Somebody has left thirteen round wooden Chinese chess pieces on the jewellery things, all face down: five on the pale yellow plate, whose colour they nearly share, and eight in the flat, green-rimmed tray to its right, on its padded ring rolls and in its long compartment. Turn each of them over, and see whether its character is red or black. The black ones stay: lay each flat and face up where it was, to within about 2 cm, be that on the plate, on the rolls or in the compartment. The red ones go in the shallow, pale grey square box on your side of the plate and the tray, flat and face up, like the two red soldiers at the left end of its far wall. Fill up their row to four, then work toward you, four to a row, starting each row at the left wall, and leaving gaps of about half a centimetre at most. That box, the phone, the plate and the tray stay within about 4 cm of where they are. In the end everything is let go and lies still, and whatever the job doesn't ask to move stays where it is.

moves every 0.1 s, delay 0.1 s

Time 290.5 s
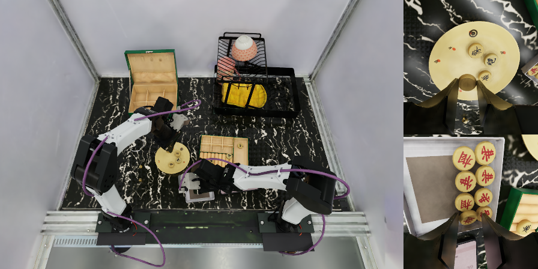C561 R503731332456587523488469594032 L468717366540591511572476435024

R500492498 L540436476458483450490
R500484497 L543434471455483448490
R501472495 L544428471453483445490
R503463493 L545421476454482444490
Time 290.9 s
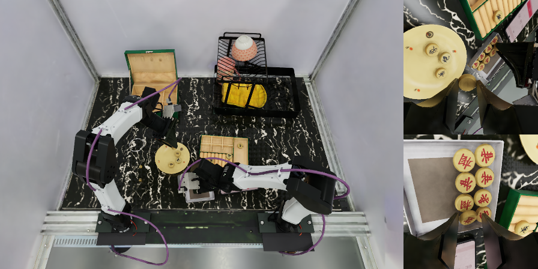C561 R502729332456587522487470594032 L477705361574567490561428467024

R504461494500500505500 L542420480457483445490
R506465496500502509500 L537423482459484447490
R508466499497505520500 L534424487470487455490
R509464502495507530500 L535421491481491459490
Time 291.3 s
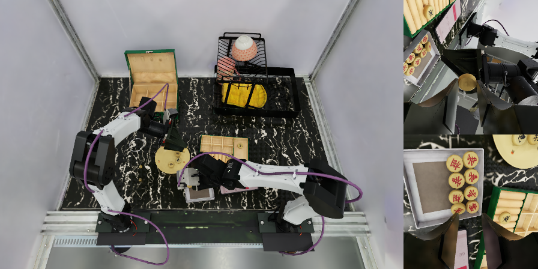C561 R501717333448582524490467594032 L486696355595529489530406516025

R511457507492511543539 L535427488489495466490
R505448509492512553539 L536436479491498471490
R497440509492511561528 L531440473494500475490
R492434509492510565500 L525442472497501478490
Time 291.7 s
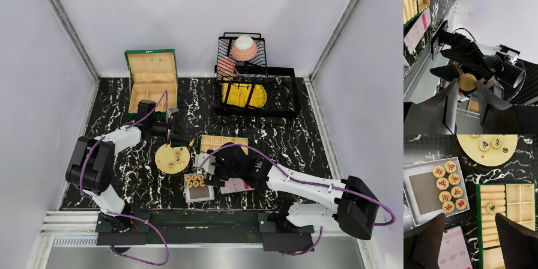C561 R507704338422555530518474595071 L493692358599515494516405527025

R491430509493509567500 L518444474501502481490
R492425509494509569500 L511449478504502484490
R491425509496508565500 L505455486507501488490
R491425510497508561500 L501462494509500491490
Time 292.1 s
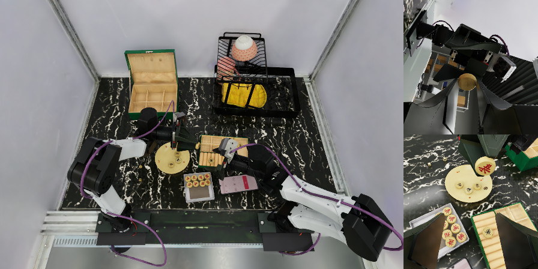C561 R505690342409509540540498592071 L498685352600503492506406534025

R487437512498507550500 L499470496509499494490
R485449513499507540500 L499477496508499495490
R486461510501505529500 L499480496508500496490
R487467507503504520500 L499482496508500496490
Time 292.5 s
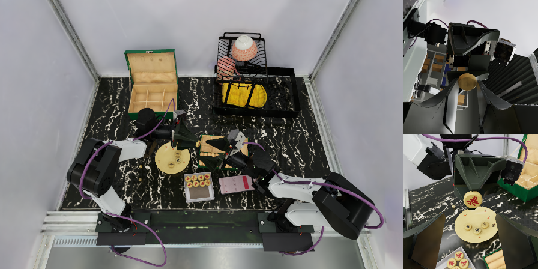C561 R498683347413481545542517589071 L498681352600500492503405532025

R494467505504503515500 L499485496507500497490
R498470503504503512500 L500490498505500498490
R502479500503502509500 L500496499
R502487499501502506500
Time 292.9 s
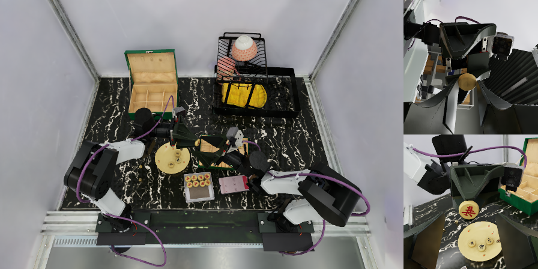C561 R496677349415472546542518589071 L497677351600498492500403526025

R502490499501501505500
R501491499500501505500
R501493498500501504500
R501495499
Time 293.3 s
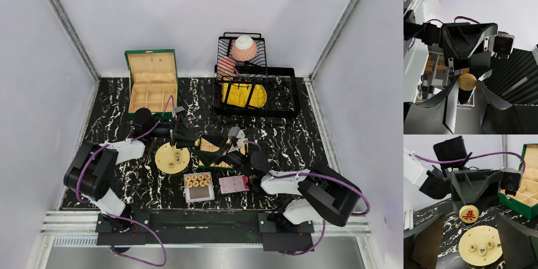C561 R497675349417469546542519589071 L497677351600498492500403526025

R501499499500501501476
R501501500500501500476
R501501500500500500483
R500502499
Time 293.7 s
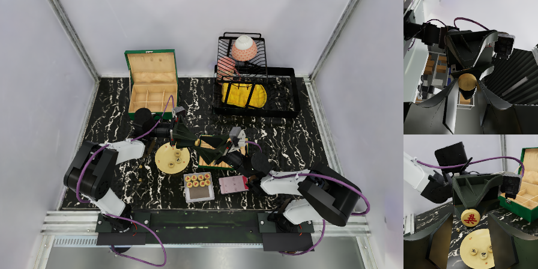C561 R497674349418467547543519588047 L497677351600498492500403526025

R500503499
R500503499
R500503500
R500503499
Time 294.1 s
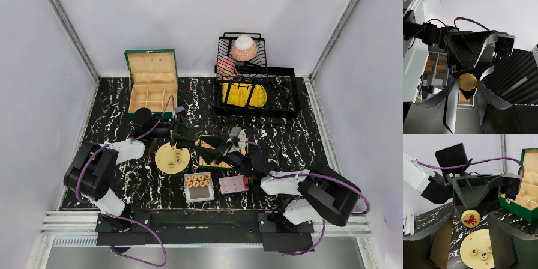C561 R497674349418467547543519588047 L497677351600498492500403526025

R500503499
R500503499
R500503499
R500503500
R500503500
R500503500
R500502500
